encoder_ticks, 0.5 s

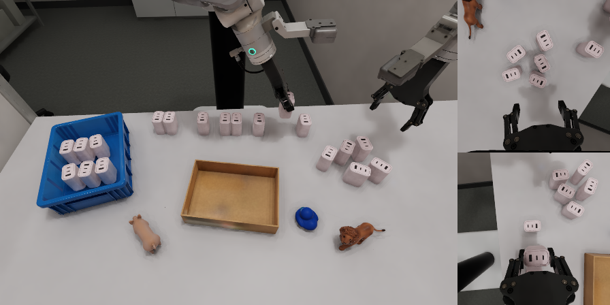R joints 61 11 -82 -79 31 51 35, 387 148 120, 2 50 -87, 100 -3 0, 43. L joints -55 59 61 -79 -3 46 -74, 461 360 133, 9 -15 -99, -86 -51 0, 72. Camera 848 7 510, -61 -1 -79, 0 100 -2
2745,2174,1114,1146,2406,2634,2444,43,1420,2719,2740,1146,2017,2566,1210,72

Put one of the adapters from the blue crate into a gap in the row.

2728,2115,1109,1203,2401,2630,2425,32,1420,2719,2740,1146,2017,2566,1210,72
